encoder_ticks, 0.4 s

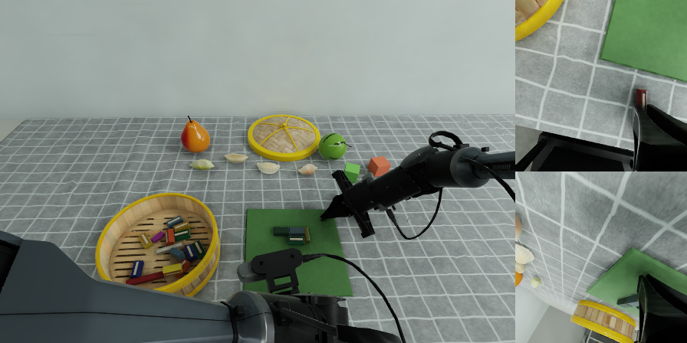R joints 6 117 -66 53 46 33, 381 -130 19, 10 60 -79, -89 -30 -34, 0. L joints -75 110 -66 29 53 -107, 170 -10 17, 33 8 -94, 23 -97 0, 7. Camera 4 27 507, 73 -1 -68, -1 -100 0
2112,3377,1297,2647,2573,2425,0,1198,3297,1294,2373,2651,834,7

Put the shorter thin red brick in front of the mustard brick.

2112,3377,1297,2647,2573,2425,0,1257,3334,1162,2353,2688,997,1
